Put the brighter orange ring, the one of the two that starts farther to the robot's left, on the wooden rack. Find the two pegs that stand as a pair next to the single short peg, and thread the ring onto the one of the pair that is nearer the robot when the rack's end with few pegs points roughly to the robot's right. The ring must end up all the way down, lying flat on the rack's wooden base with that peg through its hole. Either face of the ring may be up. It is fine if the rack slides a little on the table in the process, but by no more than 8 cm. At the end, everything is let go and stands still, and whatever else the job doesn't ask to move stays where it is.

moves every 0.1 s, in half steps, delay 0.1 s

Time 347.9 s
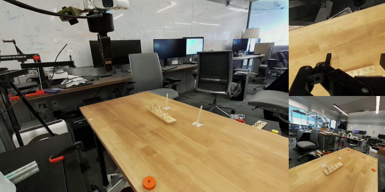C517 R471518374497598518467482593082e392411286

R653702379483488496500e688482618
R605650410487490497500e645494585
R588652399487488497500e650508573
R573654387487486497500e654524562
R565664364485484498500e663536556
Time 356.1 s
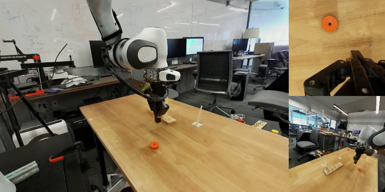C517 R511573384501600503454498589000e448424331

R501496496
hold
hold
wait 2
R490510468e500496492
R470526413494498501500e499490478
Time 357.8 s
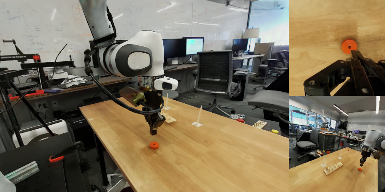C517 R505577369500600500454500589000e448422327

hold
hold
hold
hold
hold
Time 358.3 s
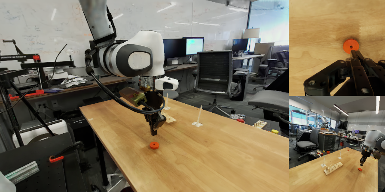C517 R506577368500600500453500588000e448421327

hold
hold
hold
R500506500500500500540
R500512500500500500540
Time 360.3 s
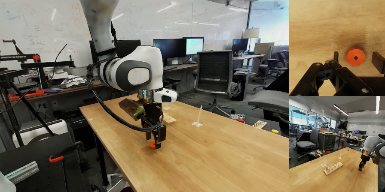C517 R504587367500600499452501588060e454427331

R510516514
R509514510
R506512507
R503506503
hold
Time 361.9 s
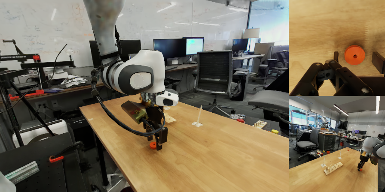C517 R506590369500600500453500588058e456430332

R498496499500500500460
R498498499500500500460
R497498497500500500460
R497500497498500500464
R497500497498500500464
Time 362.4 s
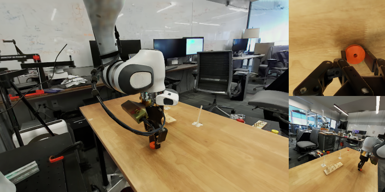C517 R506589369500600501453499588036e456430332

R497500497498500500464
R497500497
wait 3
R500480508
R502460516
R511438545
R519426574
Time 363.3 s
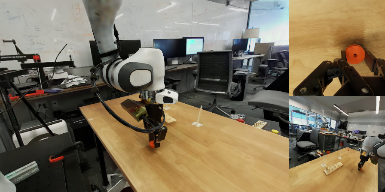C517 R506587369500600500453500588036e454428332

R525434593
R529450600
R531468597
R529486573
R533496572
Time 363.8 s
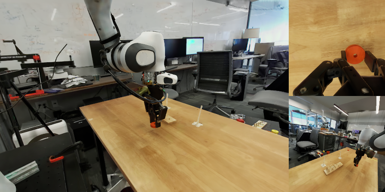C517 R508575385500600501452499587036e449425333

R537506579
R539510591
R535514580
R536520584
R538522587
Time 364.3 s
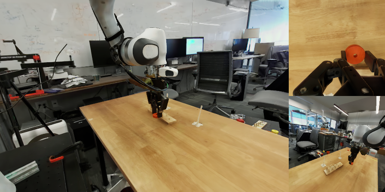C517 R512571398500600501452499588036e449428337

R541522597
R537524581
R537530581
R536534578
R536534576
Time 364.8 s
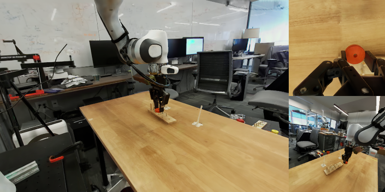C517 R515571412499600501452499588036e451434343

R530532561
R528536553
R524536546
R522536540
R521534536
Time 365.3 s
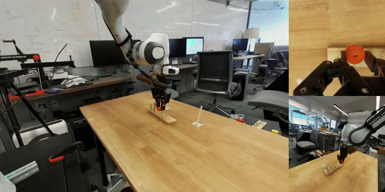C517 R518573421499600501452499588036e453440348

R518532532
R518534529
R517536525
R516538521
R513538519
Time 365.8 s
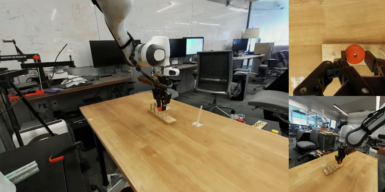C517 R519575425499600501452499588036e454443350

R512532516
R512526514
R511522512
R509520510
R508520508
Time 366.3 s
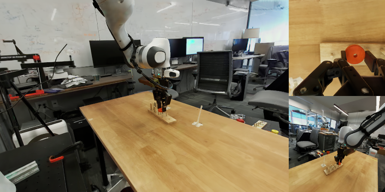C517 R520577426500600501452499588036e455445351

R508520508
R508516506
R505508503
R504502501
R501496498
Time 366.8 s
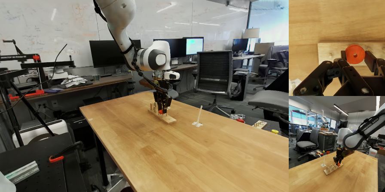C517 R521580427500600499453501588036e456448353

R500494498
R498496499
R495496497
R495496497
R497496497
R497496497
R497496497
R497496497
R500498492
R501498487
R501500487
R501504487
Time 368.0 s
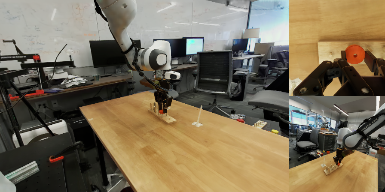C517 R521580427500600500454500589036e457448352

R500504492
R499506494
R499506494
R499506496
R499508496
R499508496
R501508498
R501508498
R501510498
R501510498
R501512498
R502514500
R502514500
R504512501
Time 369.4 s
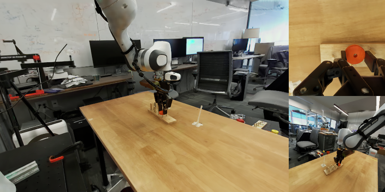C517 R521581425499600499454501589036e457448352

R504512501
R504512501
R504512501
R504512501
R505510503
R505508503
R504508501
R502506500
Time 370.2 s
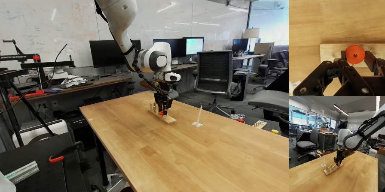C517 R521582426500600499454500589036e457449352

hold
R500494502
R500492502
R500492502
R500492502
R500492502
R500494500
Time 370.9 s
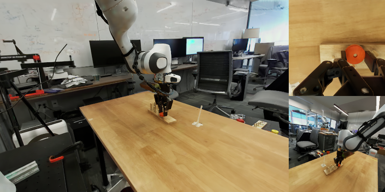C517 R522583426500600500453500588036e457450353

R498494500
R498496499
hold
hold
R497500497
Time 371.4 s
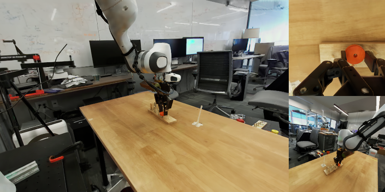C517 R522583426500600500453500588036e457449353

R497500497
R497500497
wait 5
R498506500
R498510500
R498514500
R498520500
R498522500
R499526502
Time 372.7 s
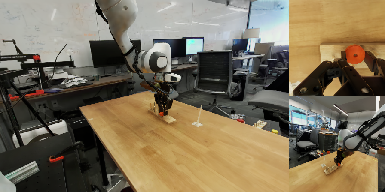C517 R521583425500600499453500588036e457449353

R500526502
R501524504
R503520505
R504518507
R504516507
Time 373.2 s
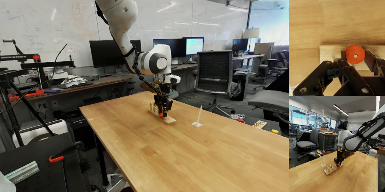C517 R521584425499600499453501588036e458450353

R504514507
R506512509
R504506509
R504502507
R503500505
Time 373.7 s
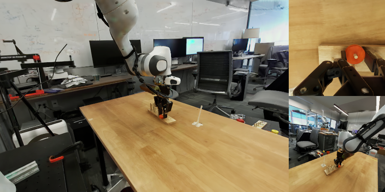C517 R521586425500600499453500588036e458451353

R501500504
hold
hold
hold
hold
R500500500500500500514
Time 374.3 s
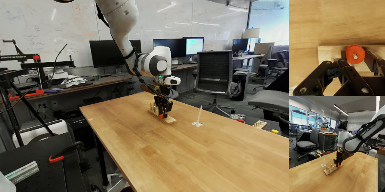C517 R521586426500600500453500588036e458452353

R500498500500498500507
R500496498500498500507
R500494498
R496482493
R493472489
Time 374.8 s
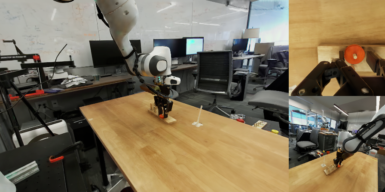C517 R521586426500600500453500588042e458451353

R488448484
R484426479
R479406474
R476392469
R473396468
R475406467
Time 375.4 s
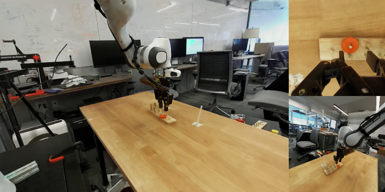C517 R522575427501600502453499588042e456446351

R475428467495500503527
R478448469495500503527
R480468468495500503524
R480480470495500503516
R482486471495500503508
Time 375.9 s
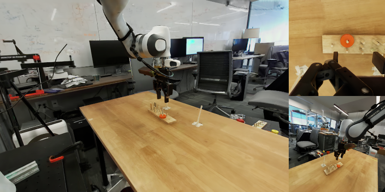C517 R521565426501600502453499588065e453439348

R483488473
R483486475
R486486479
R490488484
R494492491
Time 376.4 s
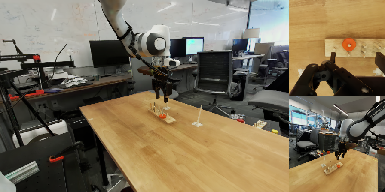C517 R520564424500600500453500588069e452438347

R499498496
hold
R502504501
R504504501
R505504503
R505504503
R505504503
R505504503
R505504503
R505504503
R503504503
R503504503
R503502505
R503502505
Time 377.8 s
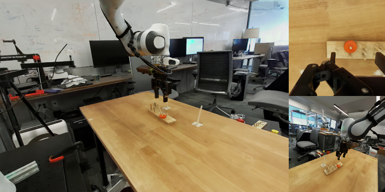C517 R519563422499600499453500588069e452436346

R503500505
R503500505
R503500503
hold
hold
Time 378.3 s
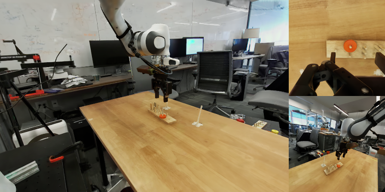C517 R519564423500600500452500588069e452437346

hold
hold
hold
hold
hold
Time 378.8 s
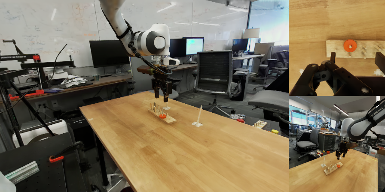C517 R519564423500600500452500588069e452437346

done
